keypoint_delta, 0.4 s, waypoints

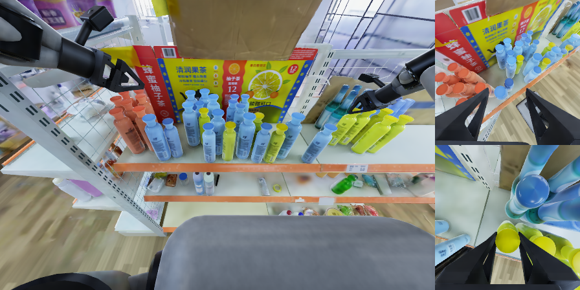R 579 320 508, -12 90 42, 96 1 27, 38. L -226 150 375, 44 64 63, 82 0 -58, 69. Base. Camera 494, 0 72 69, 100 0 0

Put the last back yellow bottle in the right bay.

R499499502538499513463498493 L499500501505500495499500501 B500500501
